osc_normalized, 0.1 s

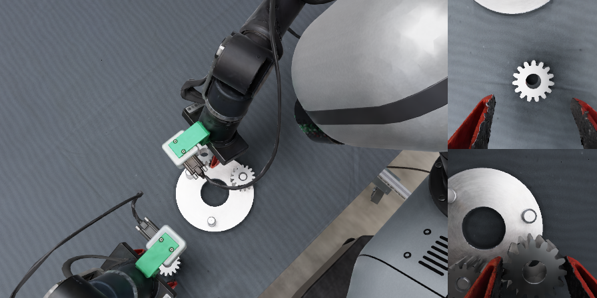R 311 48 69, 4 34 -94, 99 -10 0, 42. L 227 238 60, 3 -35 -94, -100 -6 0, 62. Camera 122 193 805, 22 -22 -95, -70 -71 0

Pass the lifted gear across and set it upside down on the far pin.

[0.000, 0.004, -0.002, 0.000, 0.000, 0.000, 0.38, 0.000, -0.009, -0.004, 0.000, 0.000, 0.000, -0.37]
